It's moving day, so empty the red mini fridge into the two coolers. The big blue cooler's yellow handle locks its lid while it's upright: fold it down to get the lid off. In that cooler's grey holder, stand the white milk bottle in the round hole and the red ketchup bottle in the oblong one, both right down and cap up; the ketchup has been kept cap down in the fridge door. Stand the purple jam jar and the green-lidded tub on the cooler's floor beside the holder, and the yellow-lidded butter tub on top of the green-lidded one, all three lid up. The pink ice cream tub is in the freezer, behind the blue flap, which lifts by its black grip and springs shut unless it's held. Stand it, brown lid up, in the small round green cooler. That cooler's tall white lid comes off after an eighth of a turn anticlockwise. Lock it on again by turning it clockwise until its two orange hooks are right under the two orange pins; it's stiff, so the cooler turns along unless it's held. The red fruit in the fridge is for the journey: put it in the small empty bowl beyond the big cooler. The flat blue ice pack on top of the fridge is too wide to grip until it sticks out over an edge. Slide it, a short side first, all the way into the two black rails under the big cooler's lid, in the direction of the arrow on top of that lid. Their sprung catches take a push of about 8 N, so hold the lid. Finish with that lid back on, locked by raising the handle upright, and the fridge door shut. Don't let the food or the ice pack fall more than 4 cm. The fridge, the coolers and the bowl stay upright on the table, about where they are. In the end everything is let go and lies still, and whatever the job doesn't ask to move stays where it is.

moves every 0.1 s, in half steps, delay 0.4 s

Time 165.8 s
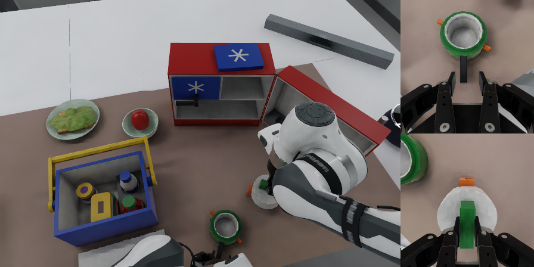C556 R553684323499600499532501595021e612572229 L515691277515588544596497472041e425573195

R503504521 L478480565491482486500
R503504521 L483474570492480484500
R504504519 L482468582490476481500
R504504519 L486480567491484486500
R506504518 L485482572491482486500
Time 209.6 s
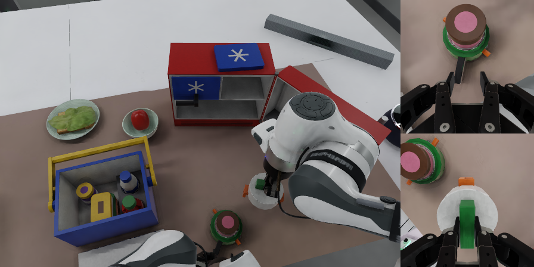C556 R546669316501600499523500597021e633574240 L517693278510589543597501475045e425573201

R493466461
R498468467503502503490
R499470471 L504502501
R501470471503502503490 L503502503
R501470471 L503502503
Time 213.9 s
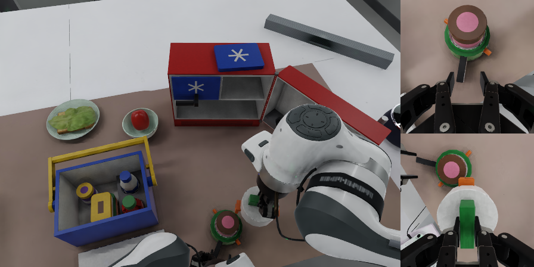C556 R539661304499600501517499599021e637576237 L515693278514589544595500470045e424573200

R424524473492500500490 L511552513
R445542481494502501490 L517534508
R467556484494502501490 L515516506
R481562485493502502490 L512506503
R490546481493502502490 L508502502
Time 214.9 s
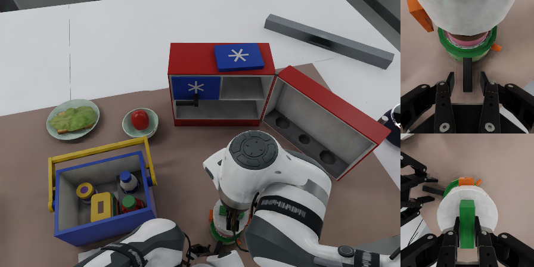C556 R521672300502600503515497599021e621572242 L513703281519589543591501458045e427575209

R497500485495502503490 L502502499500500500486
R498500489 L500502498500500500486
R500500492 L500502498500500500486
R501498494
R501498496
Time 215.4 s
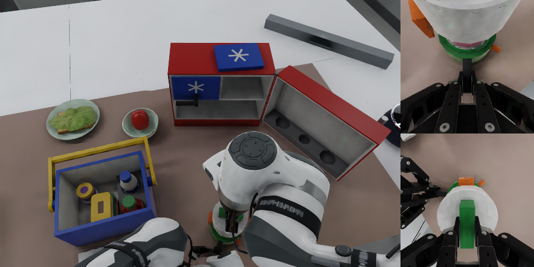C556 R521672299501600500516499599021e621572242 L514703282519588543591500459015e427575209

R503498497
R503498497
R502498499
R502496499
R502516499
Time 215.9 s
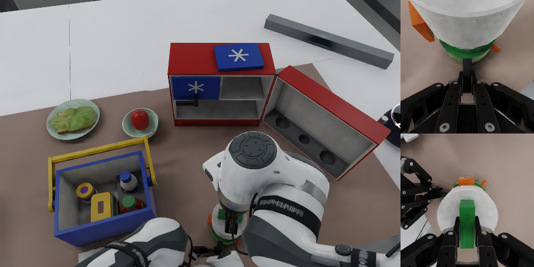C556 R520672298500600499516500599021e621572242 L514703282519588543591500459015e427575209

R502534499
R502534500
R502540500
R499540504
R497540505
R496534507
R496528507
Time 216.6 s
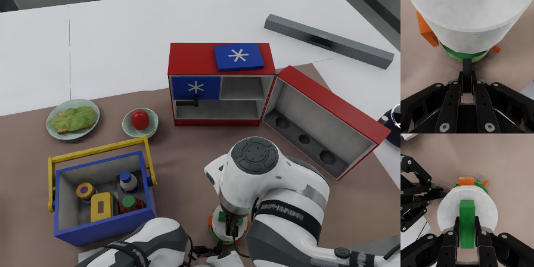C556 R521676297499600499516501599021e621572242 L514703282519588543591500459015e427575209

R496520509
R493516511
R493514511
R493512511
R493508511
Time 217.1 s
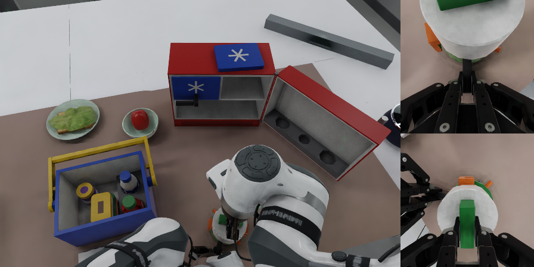C556 R521680297498600500516501599021e621572243 L514703282519588543591500459015e427575209

R494508509
R496512507
R499512506
R500514502
R500514500
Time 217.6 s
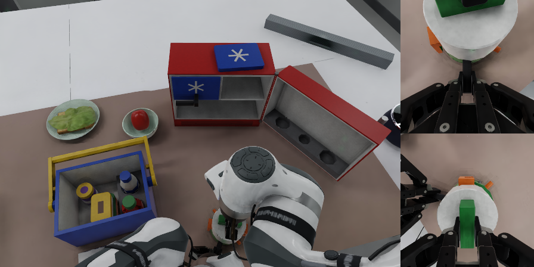C556 R521682297500600500516500599021e619571243 L514703282519588543591500459015e427575209

R502516499
R502516499
R502516499
R502516499500514502490
R502516499500528502490
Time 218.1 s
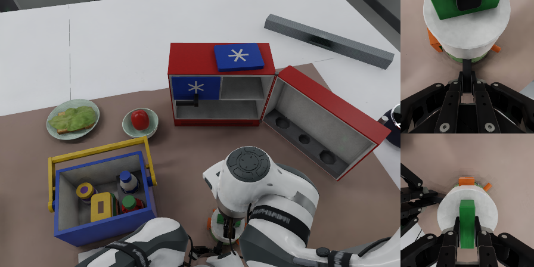C556 R521683298500600500517500599021e617571244 L514703282519588543591500459015e427575209

R502516499500540500490
R503516495500546500490
R501516494500550500490
R501516494500550498490
R501516494500552498490
R503516495500552498490
R503516497500552500490
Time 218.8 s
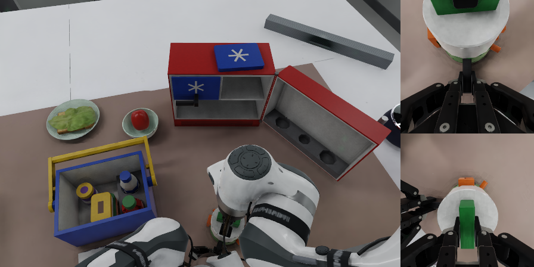C556 R520683299499600499538501593021e616571243 L514703282519588543591500459015e427575209

R503516497500552500490
R503516495500552500490
R503516495500552498490
R501516494500552498490
R501516494500552500490
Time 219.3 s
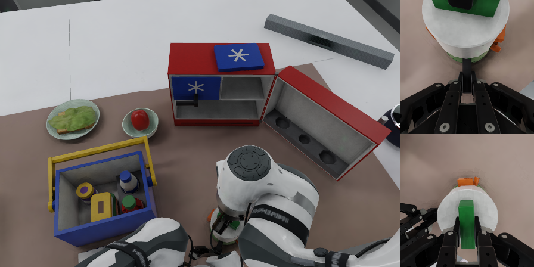C556 R520683299499600500565501576021e616571242 L514703282519588543591500459015e427575209

R503516497500536500490
R503516497500520500490
R501516494498514500490
R501516494498512500490
R501516494498512500490
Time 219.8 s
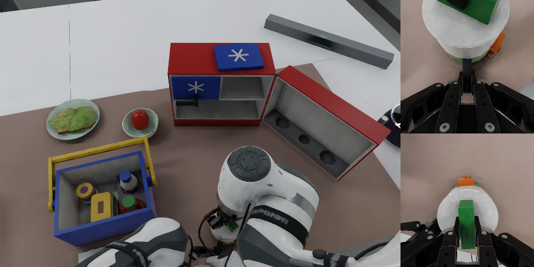C556 R520683299499600500585501553021e615571241 L514703282519588543591500459015e427575209

R501516494498512500490
R501516494498512500490
R501516494498512500490
R501516494498512500490
R501516494498512500490
R501516494498512500490
R501516494498512500490
R501516494498512500490
R501504496498512500490 L500502498498500500531
R502494500498512500490 L500502498498500500531
R502494500498512500529 L500502498498500500531
R502494500500508500529 L500500500498500500521
R502494500500504498529 L501490506500500500508
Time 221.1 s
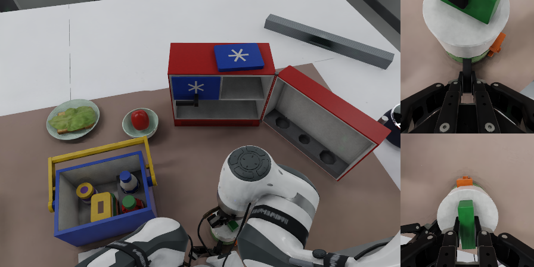C556 R520683299499600500585500552021e615571241 L514703282519588544591500459015e427575210

R502494500500502498520 L500482510
R502492500500500498508 L500482510
R502492500 L496484507
R502492499 L493488504
R502494499 L491490502
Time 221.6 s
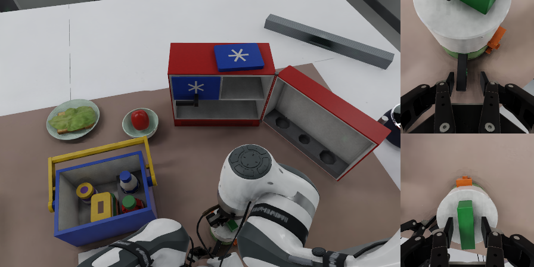C556 R520684299499600500588501548050e615571241 L514705281519589541591499459046e428575211

R503494497 L491492502
R505496497 L492494500
R502498499 L490496498
R502498499 L490500498
R505468497 L490502498
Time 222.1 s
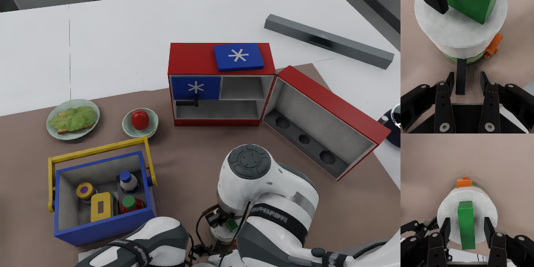C556 R520683299499600500588501548050e614571241 L515704282520589542591499458046e428575210

R505438497 L492502498
R505442497 L496502499
R532428512501502502460 L493476488
R561422527501502502460 L490448475
R581424540501502502460 L484432471502500500505
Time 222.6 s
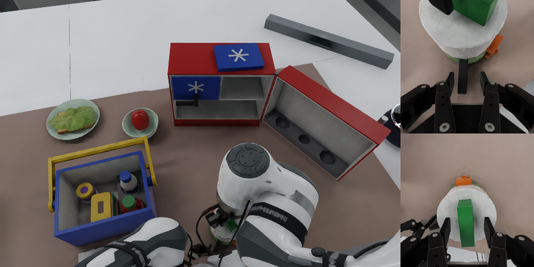C556 R520681299501600499588500548050e615571240 L514703281519588542591500458046e427575208

R587430548501498504467 L481422469504500499505
R589440550501496502483 L476422470504500501505
R567462537504494501491 L483444475
R565464536504494501500 L473450502500498500500
R567464537504494499500 L467454525496496499500
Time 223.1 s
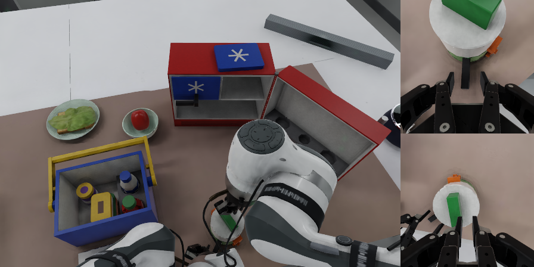C556 R528668304501600498589500545009e621572237 L512696280519589541591499459050e424573202

R577458546502494499500 L459452543494496499500
R565464536504494501500 L471464536
R567462539504494501500 L472462539496496499500
R571462540504494501500 L474458539494496499500
R580456544502494499500 L468452548494496499500
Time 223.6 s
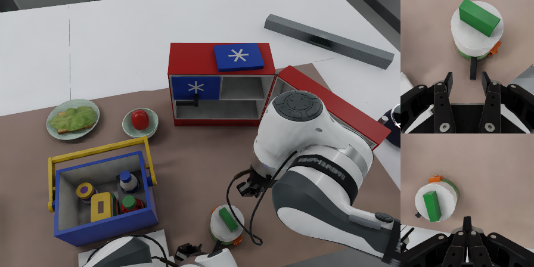C556 R539661311501600497590501544000e627573233 L505686281518589541592499461051e416572191

R565466536502494499500 L480458540
R567464537502494499500 L477456544497496497500
R569464539504494499500 L475456545495496497500
R577458546504494499500 L466452554493496496500
R563466536504494501500 L475460543494498499500
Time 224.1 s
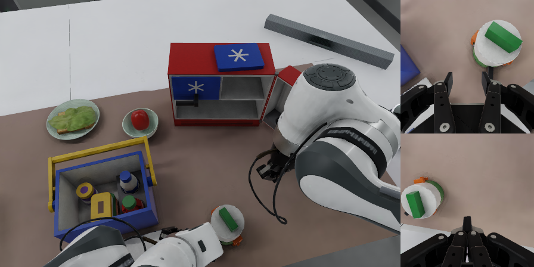C556 R551653318500600497590501543000e630574231 L497678290518590539593497465051e412572189

R567464537502494500500 L473458545494496499500
R571464538502494499500 L472458547495496497500
R580460544502494499500 L466452554495496497500
R565470536502494499500 L475462543
R567470539502494499500 L470460546495498497500
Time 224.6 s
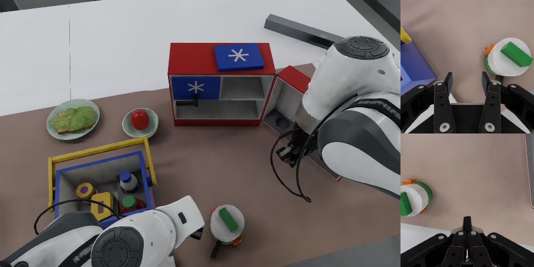C556 R561647325500600496591502542000e631575231 L489671298519591537595494468051e408572188

R570470542502494499500 L467460550495496497500
R578468550503494497500 L459454560495496497500
R564476542501494496500 L469464550
R567480547501496496500 L465462551497496497500
R569482554499496496500 L462462555495496495500
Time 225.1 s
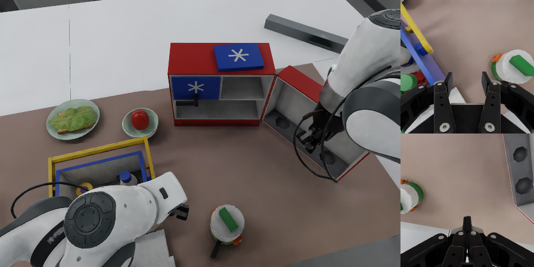C556 R572640332500600496591502542000e631575230 L481664306520592535595490471051e406572189

R579482564499496494500 L452458562495496495500
R565488555499496494500 L460468554
R566490559499496494500 L457468558497496497500
R569492562500496492500 L457468559495496497500
R580492569498496491500 L446464569495494497500
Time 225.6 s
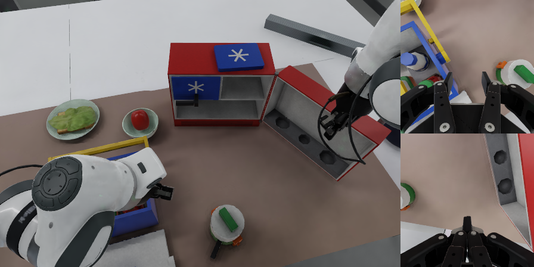C556 R583634339498600497591503541000e631575231 L473657314523592533595485473051e404572189

R566496557498496493500 L458472562496494499500
R568498560498496493500 L455474567496494499500
R569500564498496493500 L454476571497496497500
R578500570498496493500 L443476581497494497500
R564502557498496493500 L454484571496496499500
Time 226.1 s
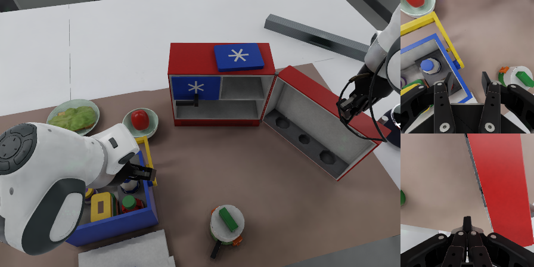C556 R594631348499600496592503540000e628573236 L463649320527591531595480476051e402572191

R564508559497498495500 L452484573496494499500
R564512561497498495500 L449482576496494499500
R570514568 L439476582495494497500
R554514556 L450484572496496499500
R544528550 L445484573496496499500
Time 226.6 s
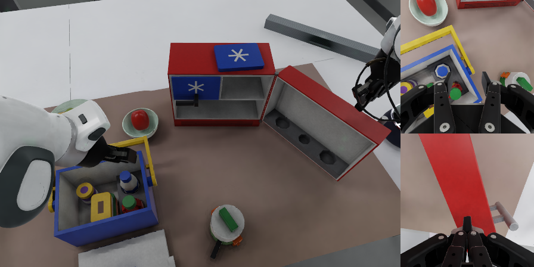C556 R606630357501600496592501540000e624572242 L453643328531590530594475478051e402572193

R529540540 L447486574496494499500
R524546537 L445486573496494499500
R523546532 L448488572496494501500
R519538525 L463496559497496503500
R514540520 L478504548499496506500
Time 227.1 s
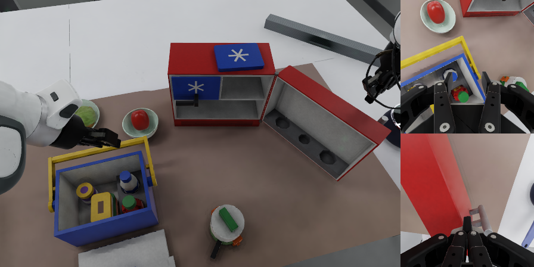C556 R615633364502600494592500539000e619572249 L444638335537588529593468480051e403572197

R509542514 L491512539498498508500
R507546512 L494514534498498508500
R506544510 L494514532498498508500
R506542508 L494512532499498506500
R506540508 L493512527499498506500
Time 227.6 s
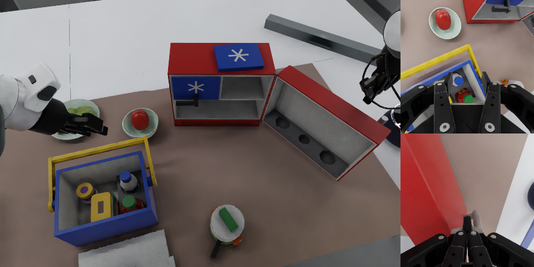C556 R617638368503600494592499539000e617572252 L438634340538588529592466482051e405572201

R506538508 L495512521497498505500
R506538508 L495510513
R506532508 L497504505
R506526508
R506522510 L498496493
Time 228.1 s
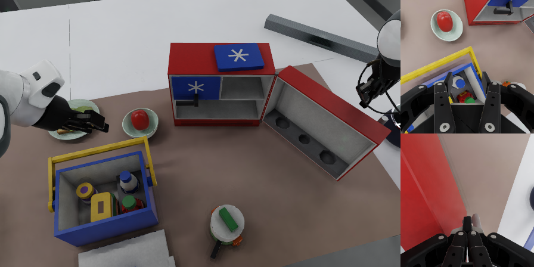C556 R617642368503600494592499539000e617572252 L438636343536589529593468482051e406573204

R506520510 L498496491
R504516507 L500496492
R501512502 L502496492
R500504502 L502496492
L502496492
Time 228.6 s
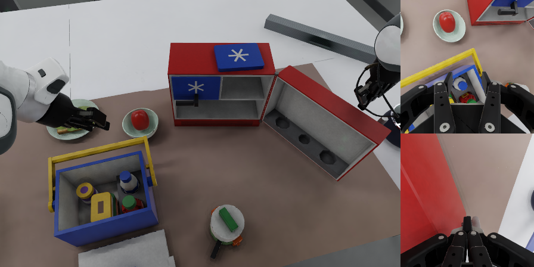C556 R617645368503600495592500539000e617572252 L437637345535589528593469483051e408573206

L502498492
L502498492
L501500494
L501502494
L501504496
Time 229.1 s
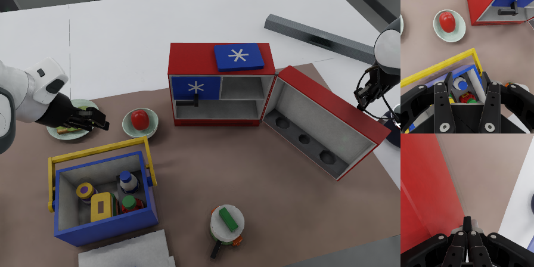C556 R618647369502600495591500541000e617572252 L437636345535589528593469483051e408573206

L503504497
L502504499
hold
hold
hold
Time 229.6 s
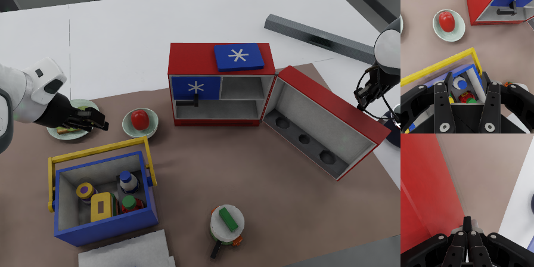C556 R618647369502600495591500541000e617572252 L437636344536589528593468483051e407573206

hold
hold
hold
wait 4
R485502486
R472502473
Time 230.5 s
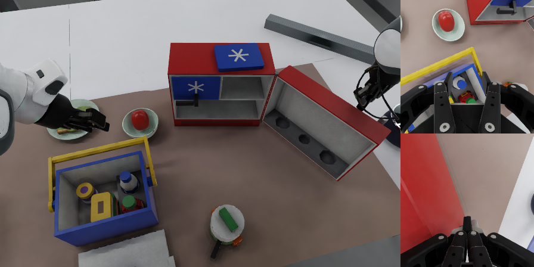C556 R618646369502600495591500541000e617572252 L437636344536589528593468483051e407573205

R454502452500504500500
R443502431
R439500411504508501500
R442498398506508501500
R444498400507508504500
R436498400509508504500
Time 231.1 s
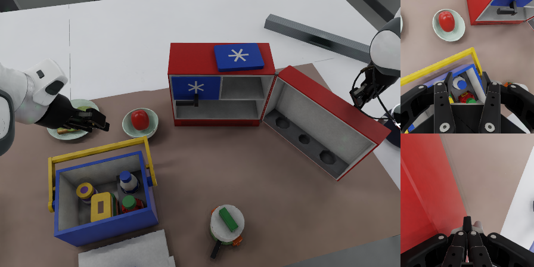C556 R612647367502600495592500540000e619572250 L437636344535589528593468483051e407573205

R433500403511508505500
R440502416512508503500
R437504421512508501500
R434504424514510501500
R438504434512508501500
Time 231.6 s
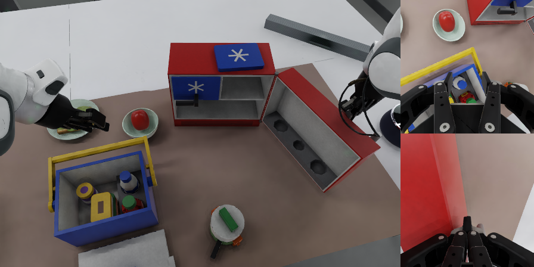C556 R601646354500600496593501536000e625573240 L437636344535589528593468483051e407573205

R433506436512508501500
R426506439512510501500
R431506446512510501500
R422506448512510503500
R415506451512510503500
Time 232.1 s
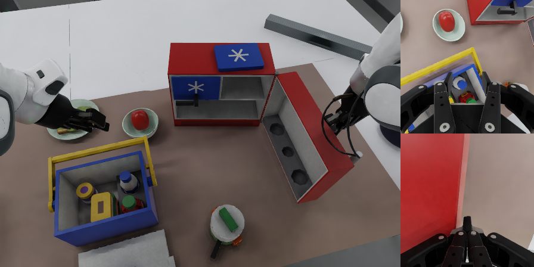C556 R588646344499600501595501532000e629574231 L437636344535589528593468483051e407573205

R418506455511510505500
R411506460511510505500
R406506465511510507500
R412506471511510507500
R409506478511510507500
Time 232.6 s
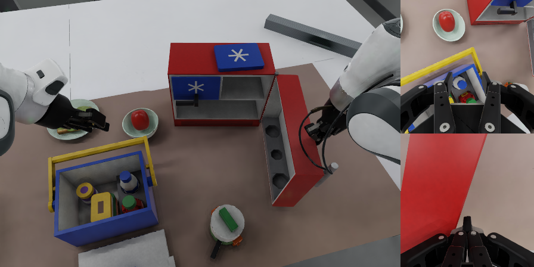C556 R575646339500600506596499528000e629575228 L437636344535589528593468483051e407573205

R404506487509510504500
R409508492509510504500
R403508503508510502500
R398508512508510502500
R405506518508510502500
